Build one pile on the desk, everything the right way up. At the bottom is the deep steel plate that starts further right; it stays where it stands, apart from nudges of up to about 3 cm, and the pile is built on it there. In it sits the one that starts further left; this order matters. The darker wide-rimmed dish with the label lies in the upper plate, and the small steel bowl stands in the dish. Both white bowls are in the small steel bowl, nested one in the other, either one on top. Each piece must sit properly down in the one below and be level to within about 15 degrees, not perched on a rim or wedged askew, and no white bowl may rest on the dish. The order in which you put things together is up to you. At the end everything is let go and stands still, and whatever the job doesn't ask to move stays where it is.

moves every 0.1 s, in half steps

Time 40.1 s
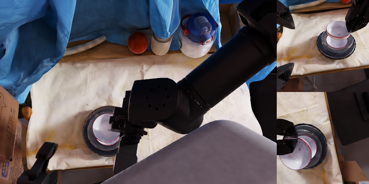C572 R485699284481598502403481514004e568593306 L444689265508581558490559420080e384588194

Re506510499
Re506510499
hold
hold
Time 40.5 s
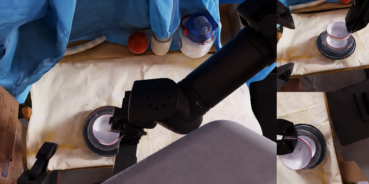C572 R485699283481598501403481514004e568595305 L444689265508581558490559420080e384588194

hold
hold
hold
hold
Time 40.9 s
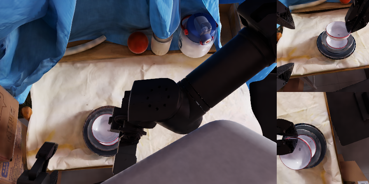C572 R485699283481598502403481514004e568595305 L444689265508581558490559420080e384588194

hold
R500516500502500500497
R498532500
R502542498502500500497
R502542498
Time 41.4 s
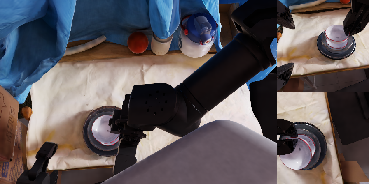C572 R484704284480598503403480513004e567598305 L444689265508581558490559420080e384588194

R502534498
R502526498
R502514498502502500514e505518497
R502506498500502500508e507514497
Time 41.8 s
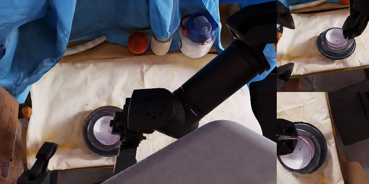C572 R484708284480598504403480514005e566601304 L444689265508581558490559420080e384588194

R501502494498500500506
hold
hold
hold
R508468500
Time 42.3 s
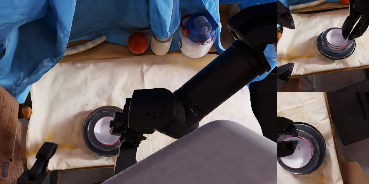C572 R485708283480598503403480514011e567601304 L444689265508581558490559420080e384588194

R515434497
R518418503501500504511
R523424507503500507511
R546438513502502511528
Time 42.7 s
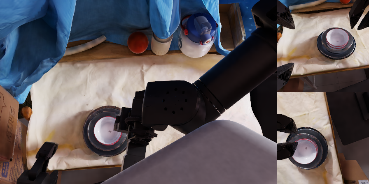C572 R490694284477597504404477514021e577593305 L444689265508581558490559420080e384588194

R558444517503502517522
R569452522503502517535
R570452518503502517525
R544472513502502511517
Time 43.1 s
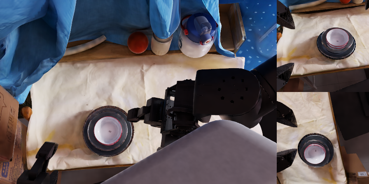C572 R502685287466594506407466515056e597586301 L444689265508581558490559420080e384588194

R518490503500502502507
hold
hold
hold
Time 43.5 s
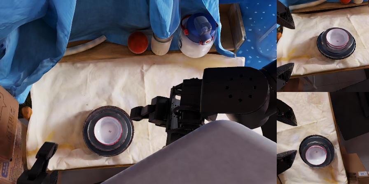C572 R503684287466594506407466516060e600585300 L444689265508581558490559420080e384588194

hold
hold
hold
hold
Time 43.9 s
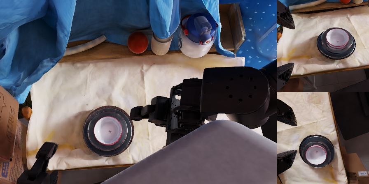C572 R503684287466594506407466516060e600585300 L444689265508581558490559420080e384588194

hold
hold
hold
hold
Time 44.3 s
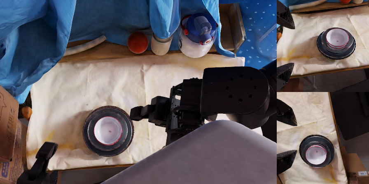C572 R503684287466594506407466515060e600585300 L444689265508581558490559420080e384588194

hold
hold
hold
hold
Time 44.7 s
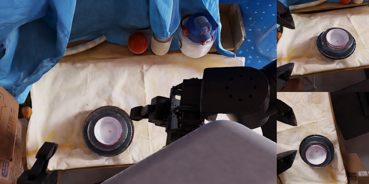C572 R503684287466594506407466515060e600585300 L444689265508581558490559420080e384588194

done
